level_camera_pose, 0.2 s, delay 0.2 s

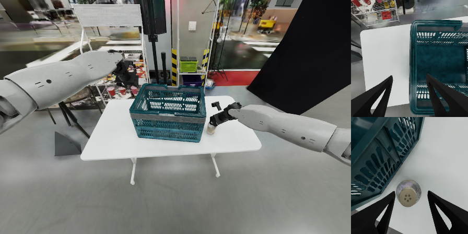R 262 594 574, -23 86 46, 89 -1 46, 65. L -260 381 656, 4 88 47, 100 0 -8, 68. Base. Camera 715, 0 70 72, 100 0 0
R565648393477586546589499546065 L435595414504588547600500492068 B500500500

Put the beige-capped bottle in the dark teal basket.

R565648394477585547589499545000 L435595414504588547600500492067
